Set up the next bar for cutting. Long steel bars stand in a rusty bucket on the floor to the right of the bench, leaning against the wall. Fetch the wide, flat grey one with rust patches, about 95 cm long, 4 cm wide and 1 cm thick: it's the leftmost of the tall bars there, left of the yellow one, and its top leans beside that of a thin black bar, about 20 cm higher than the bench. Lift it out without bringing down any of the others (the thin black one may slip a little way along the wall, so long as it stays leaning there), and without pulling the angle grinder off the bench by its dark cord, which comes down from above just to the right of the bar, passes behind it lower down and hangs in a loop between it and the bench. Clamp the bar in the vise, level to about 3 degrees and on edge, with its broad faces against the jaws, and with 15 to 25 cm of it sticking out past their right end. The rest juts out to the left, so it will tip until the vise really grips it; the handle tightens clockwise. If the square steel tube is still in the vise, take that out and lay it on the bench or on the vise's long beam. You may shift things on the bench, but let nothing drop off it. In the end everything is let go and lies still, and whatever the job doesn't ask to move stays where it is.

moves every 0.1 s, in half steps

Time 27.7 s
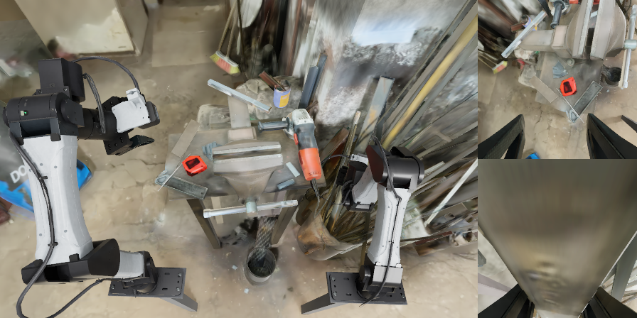C559 R608748388533554578593494465040 L448636347548574547534534412056

R506338536509504501490
R506338536509504501490
R507336538509504501490
R508326546513504499490
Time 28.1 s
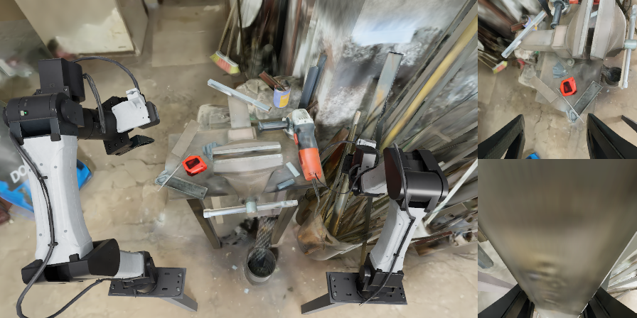C559 R608732391533558575593492465040 L448636347548574547534534412056

R507348549519504499490
R505344545521504498490
R505336545521504498490
R507354540521504498490
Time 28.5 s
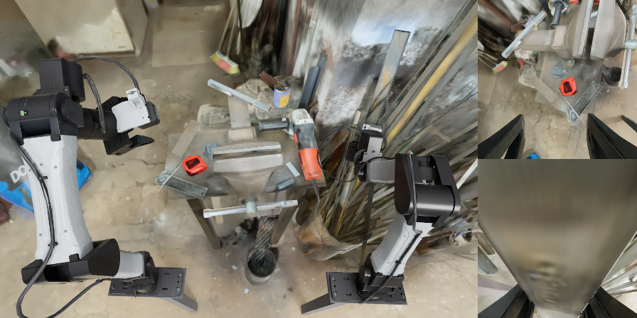C559 R609718395533558574593492465040 L448636347548574547534534412056

R507338527520502501490
R505330513520502501490
R505344517522502500490
R510352530532504498490
